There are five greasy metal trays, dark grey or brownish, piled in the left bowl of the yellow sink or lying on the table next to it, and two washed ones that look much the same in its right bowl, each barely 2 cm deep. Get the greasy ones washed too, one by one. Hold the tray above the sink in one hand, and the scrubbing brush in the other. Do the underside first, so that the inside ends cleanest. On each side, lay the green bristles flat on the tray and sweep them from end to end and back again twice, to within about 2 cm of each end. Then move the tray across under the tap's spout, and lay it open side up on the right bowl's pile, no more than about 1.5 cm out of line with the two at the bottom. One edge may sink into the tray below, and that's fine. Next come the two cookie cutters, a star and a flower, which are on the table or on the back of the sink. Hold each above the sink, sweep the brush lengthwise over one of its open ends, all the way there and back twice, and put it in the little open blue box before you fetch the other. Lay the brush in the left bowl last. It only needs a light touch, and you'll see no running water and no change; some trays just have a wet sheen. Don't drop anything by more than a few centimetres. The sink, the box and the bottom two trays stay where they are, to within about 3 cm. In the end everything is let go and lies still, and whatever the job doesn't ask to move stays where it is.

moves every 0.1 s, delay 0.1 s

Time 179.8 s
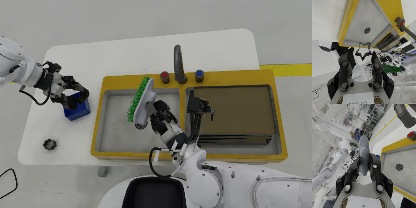C563 R472632322452493587540587528023e568591248 L409665344549587492576462552047e350587276

L467523516515503522500
L467524516515503521500
L467526515514503521500
L465529514514503521500
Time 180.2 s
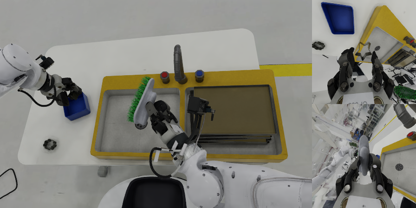C563 R473632322452493587540587528023e568591248 L395673353520597513588477541047e349586275

L467530514514504521500
L470538512512503519500
L473546511511503518500
L482546504506502511500
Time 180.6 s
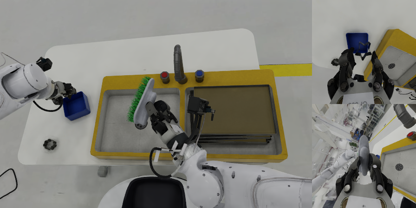C563 R473632322452493587540587528023e568591248 L382684361494594534594494534047e351591275

L493542498502500504500
L497523499
L499509498
hold
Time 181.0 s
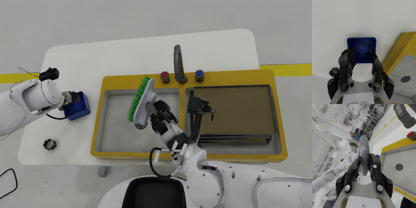C563 R473632322452493587540587528023e568591248 L379697361488592537595499533047e357598275

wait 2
L498504501
L497509500
L497516499
L497520499
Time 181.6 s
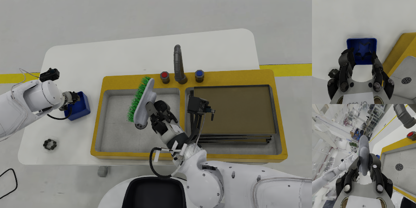C563 R473632322452493587540587528023e568591248 L378699362488592538594499533047e358599275

L498522498
L499522498
L500516498
L500511498
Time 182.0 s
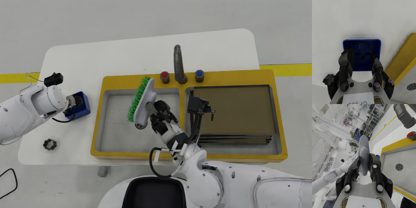C563 R473632322452493587540587528023e568591248 L378707362488592538594499533047e364602275

L499505499500500501514
L499502499499500501513
L499501499499500500509
hold
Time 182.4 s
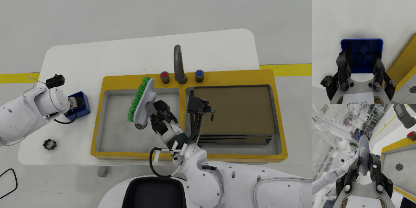C563 R473632322452493587540587528023e568591248 L378709362487592537594500533058e365603275

hold
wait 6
L500487498
L500474495
L498459488
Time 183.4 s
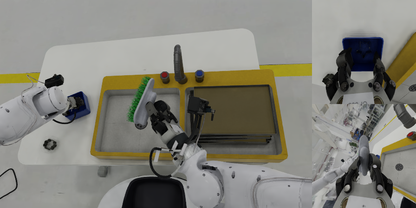C563 R473632322452493587540587528023e568591248 L377704360487592536594500533059e359600273

L496452479
L489457466501502499517
L486467457501503499517
L481480448500502500511
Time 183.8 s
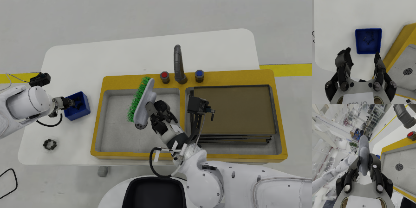C563 R473632322452493587540587528023e568591248 L374689350488592537595500532069e344593267

L481487445
L480496443500501500500
L480502443
L481512442499502500500
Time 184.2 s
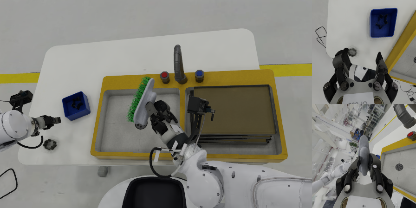C563 R473632322452493587540587528023e568591248 L365685327489592538595499530075e328586251

L481518444
L484519453
L488517461
L495509480
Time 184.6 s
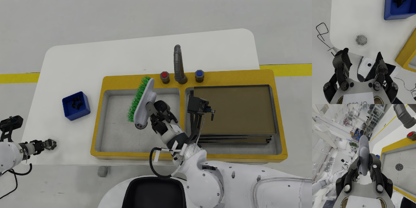C563 R473632322452493587540587528023e568591248 L358691310489592538596499528075e323582241

L498504491
hold
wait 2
L500504505501501500494
L498509510500501500494
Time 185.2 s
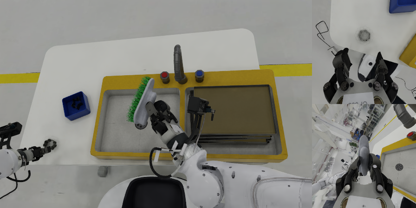C563 R473632322452493587540587528023e568591248 L357693308489592538596500528075e323582240

L496515516500500500494
L495518520
L495521521
L495523519
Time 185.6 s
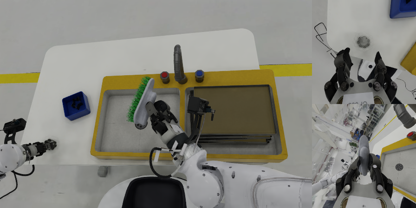C563 R473632322452493587540587528023e568591248 L356699314490592538596499528068e325586243

L496525515
L497527512
L498521506
L499515502
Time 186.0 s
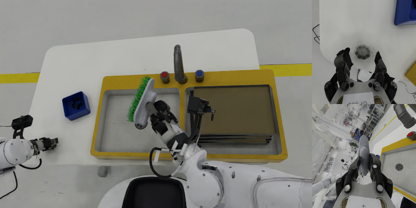C563 R473632322452493587540587528023e568591248 L354708321490592539596499528068e330592248

L499507500499500501494
L500503499500500501494
L501501499500500500488
L501501499500500500488
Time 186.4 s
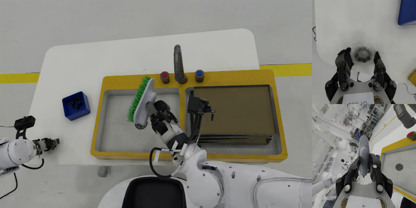C563 R473632322452493587540587528023e568591248 L354710321489592538596500528061e331594249

L501501500499500500488
L501501500499500500488
L501500500500500500488
L500500500500500500488
